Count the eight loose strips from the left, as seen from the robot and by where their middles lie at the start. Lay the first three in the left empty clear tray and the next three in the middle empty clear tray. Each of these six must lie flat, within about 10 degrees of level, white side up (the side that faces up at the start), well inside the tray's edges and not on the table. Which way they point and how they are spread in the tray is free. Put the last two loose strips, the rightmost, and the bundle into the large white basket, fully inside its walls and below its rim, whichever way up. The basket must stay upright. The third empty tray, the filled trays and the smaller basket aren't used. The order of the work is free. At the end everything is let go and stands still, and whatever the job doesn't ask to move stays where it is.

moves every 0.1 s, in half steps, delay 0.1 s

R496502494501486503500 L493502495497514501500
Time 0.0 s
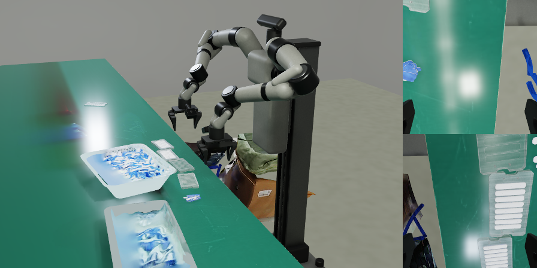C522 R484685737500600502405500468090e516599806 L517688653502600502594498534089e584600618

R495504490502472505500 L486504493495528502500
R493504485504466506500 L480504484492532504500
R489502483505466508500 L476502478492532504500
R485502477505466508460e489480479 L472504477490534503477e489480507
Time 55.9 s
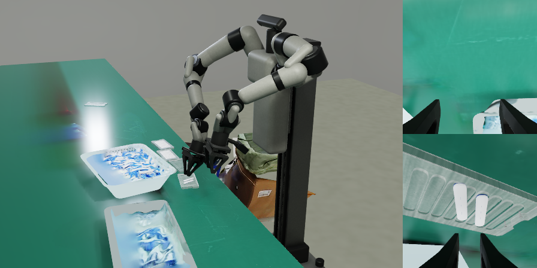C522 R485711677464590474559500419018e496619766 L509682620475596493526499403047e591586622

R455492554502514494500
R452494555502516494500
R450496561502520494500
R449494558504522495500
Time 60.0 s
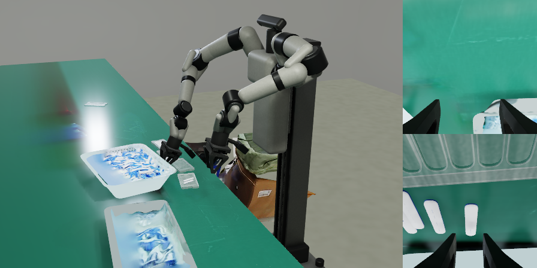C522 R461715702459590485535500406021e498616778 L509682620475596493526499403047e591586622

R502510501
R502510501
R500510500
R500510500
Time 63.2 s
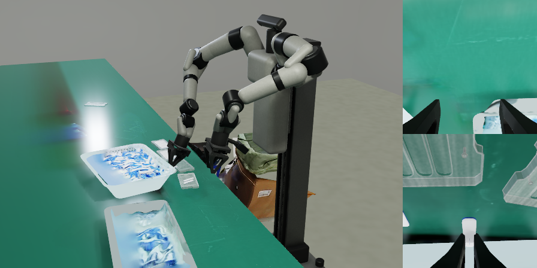C522 R471711694460589479544499410007e498615777 L509682620475596493526499403047e591586622

R542492460501480503500
R532492469501484503500
R528494476502488501500
R521494482502490501500
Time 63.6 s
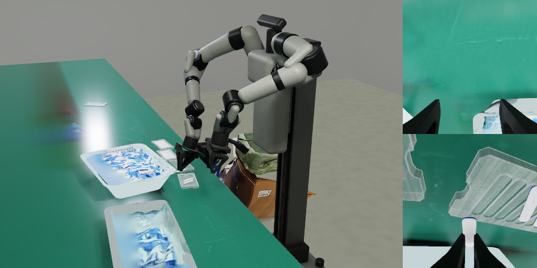C522 R480711687463589474555498416007e497616773 L509682620475596493526499403047e591586622

R518494485501492503500
R514496490
R512498490
R510498491502498501500
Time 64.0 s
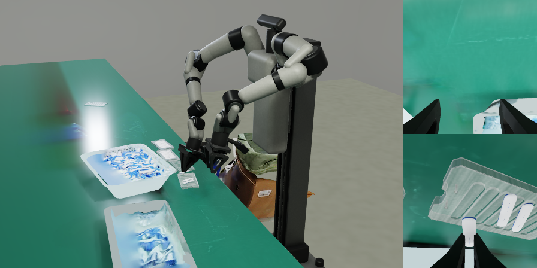C522 R483711684464590473559499419007e497616771 L509682620475596493526499403047e591586622

R511498493
R510500495502498501500
R513502494
R512502496500498500500
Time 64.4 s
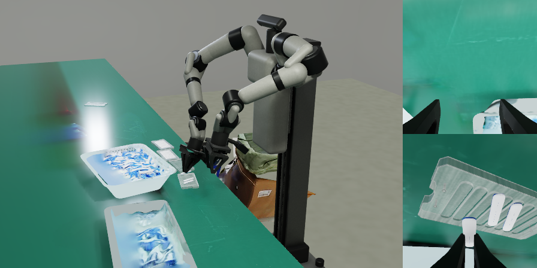C522 R485711682465590473560499420007e496617770 L509682620475596493526499403047e591586622

R507500498
hold
hold
hold
hold
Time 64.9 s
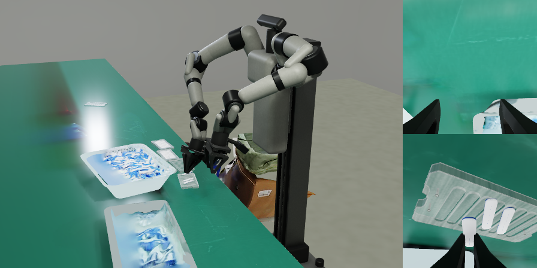C522 R486712682465590472561499420007e496617770 L509682620475596493526499403047e591586622

hold
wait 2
R499510502
R500522500
R501526503
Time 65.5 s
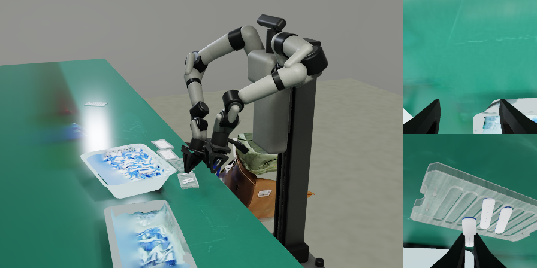C522 R486712681465589472561499420007e496617770 L509682620475596493526499403047e591586622

R503524499
R501512496500498500514
R501506496500498500510
hold
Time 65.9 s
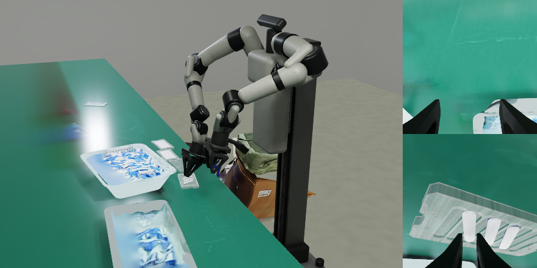C522 R486715682464589473560500420014e497620769 L509682620475596493526499403047e591586622

hold
hold
hold
R501486498
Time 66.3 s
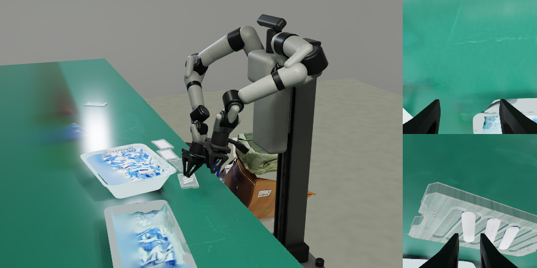C522 R486716682464589473560500420017e496619769 L509682620475596493526499403047e591586622

R501472498
R478464520500504500500
R456468546501508498500
R453480547503510499500
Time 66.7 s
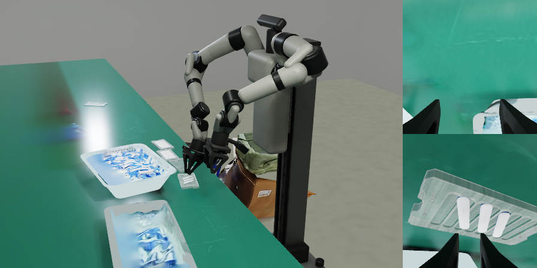C522 R486712683465590472561499421017e496617770 L509682620475596493526499403047e591586622

R453486542503514497505
R454494545502518494505
R442496555504522495500
R451498548505516498500
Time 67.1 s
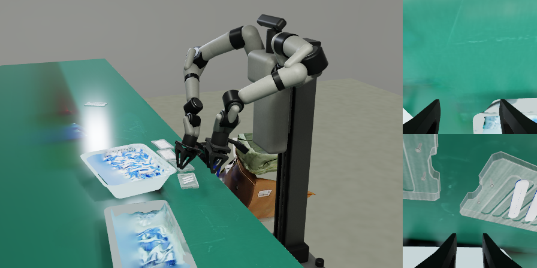C522 R476711694465591479551500414021e497612775 L509682620475596493526499403047e591586622

R456496539501516496500
R452500544502520494500
R441504557505522493500
R462504541504514495500
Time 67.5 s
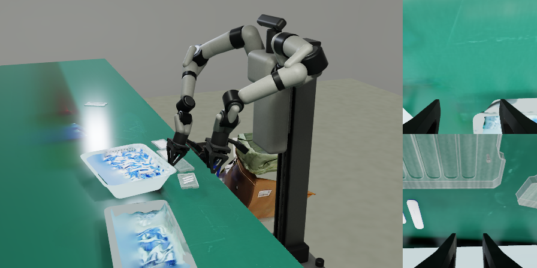C522 R468711700466593484542500409021e498611778 L509682620475596493526499403047e591586622

R478520524501510496500
R485538518499510496500
R489536513499508496500
R501524503
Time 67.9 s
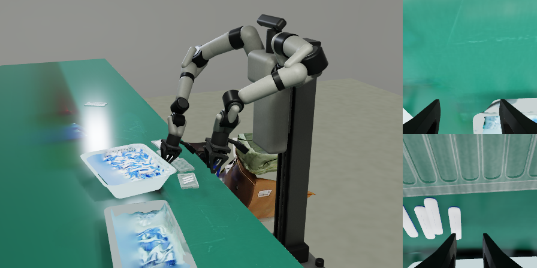C522 R462717708467594490534502406021e498613779 L509682620475596493526499403047e591586622

R501510492
R498506493
R495504496
R498504495
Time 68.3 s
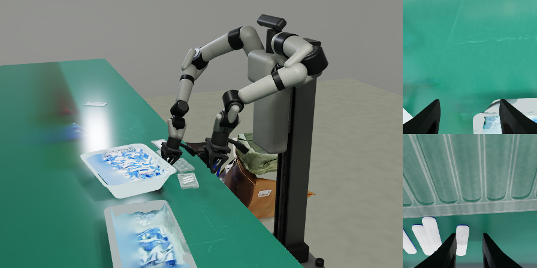C522 R463718707468594489535501406021e498615778 L509682620475596493526499403047e591586622

R500504494
R503504492
R503504491
R500500500500500500500
R500500500
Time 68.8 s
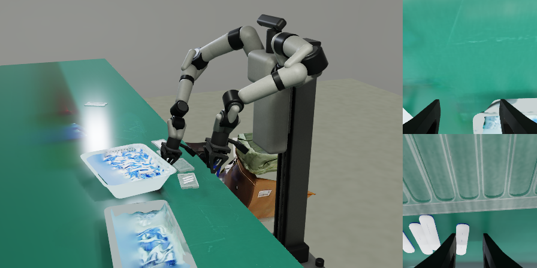C522 R463718706468594488535500406021e498615778 L509682620475596493526499403047e591586622

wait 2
R498502495499502502500
R498504489
R502488490
R500500500500500500500
R500500500
R499496497
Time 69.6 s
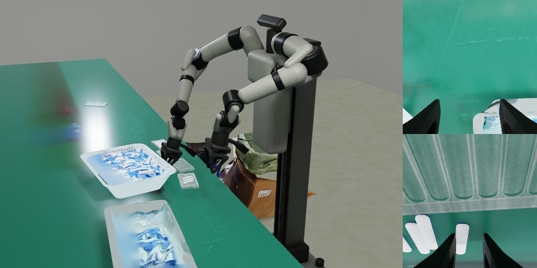C522 R463718706468594488535500406022e498615778 L509682620475596493526499403047e591586622

R499496497
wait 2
R495494502497506501500
R494492506497510501500
R492494510500512500500
R493502512502508501500
R495506509
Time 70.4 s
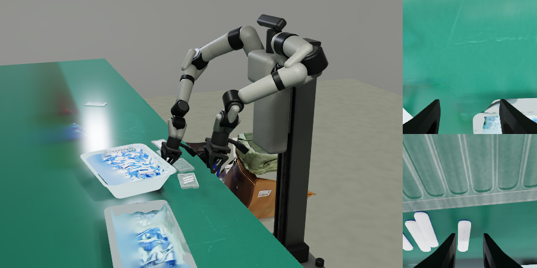C522 R463717706467594489531500405022e498615778 L509682620475596493526499403047e591586622

R497510508
R500512506
R497508508
R498506506
